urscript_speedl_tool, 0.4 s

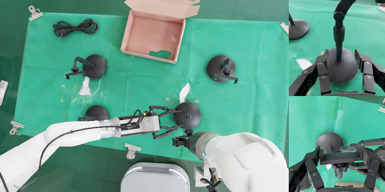R 15 765 -93, -18 98 -4, -98 -18 -4, 75. L -18 848 -28, 86 49 11, 13 0 -99, 49. Camera 969, -18 98 7, 98 18 0

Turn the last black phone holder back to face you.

speedl(in_tool([0.028, -0.131, -0.073, 0.00, 0.00, -0.03]), a=5) # right
rq_move(113) # right
speedl(in_tool([-0.011, -0.003, -0.031, 0.01, 0.00, 0.00]), a=5) # left
rq_move(128) # left
